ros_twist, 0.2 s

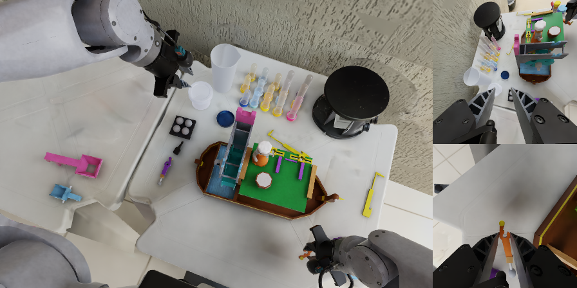R 223 -202 54, 0 30 -95, 72 66 21, 18. L 463 215 316, 33 -35 -88, -94 -16 -28, 28. Camera 100 12 897, 37 13 -92, 34 -94 0

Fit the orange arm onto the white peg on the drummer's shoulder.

right_twist: {linear: {x: -0.012, y: -0.002, z: 0.031}, angular: {x: 0.09, y: -0.28, z: 0.32}}
right_gripper: {position: 0.000}
left_twist: {linear: {x: -0.042, y: -0.103, z: 0.041}, angular: {x: 0.23, y: -0.01, z: -0.39}}
left_gripper: {position: 0.027}
